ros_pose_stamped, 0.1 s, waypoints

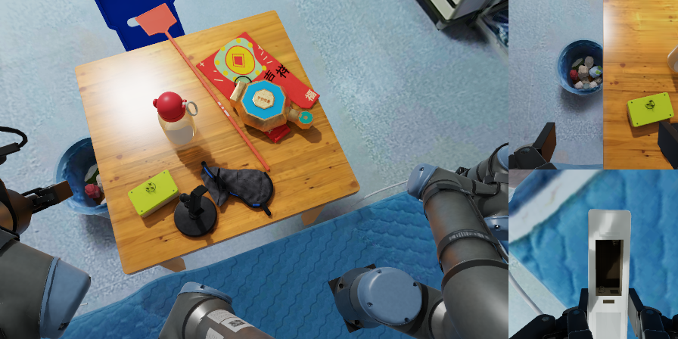R 154 -566 58, 1 1 -100, -79 62 0, 35. L 374 322 433, 49 2 -87, 2 -100 -1, 88. Camera 79 28 1046, 33 -12 -94, -35 -94 0
right_pose: {position: {x: 0.1538, y: -0.5659, z: 0.0584}, orientation: {x: -0.438, y: 0.899, z: 0.002, w: 0.004}}
right_gripper: {position: 0.0353}
left_pose: {position: {x: 0.3739, y: 0.3223, z: 0.4328}, orientation: {x: -0.968, y: -0.010, z: -0.251, w: 0.010}}
left_gripper: {position: 0.0876}

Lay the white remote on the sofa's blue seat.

right_pose: {position: {x: 0.1182, y: -0.5494, z: 0.0454}, orientation: {x: -0.422, y: 0.907, z: 0.001, w: 0.004}}
right_gripper: {position: 0.0000}
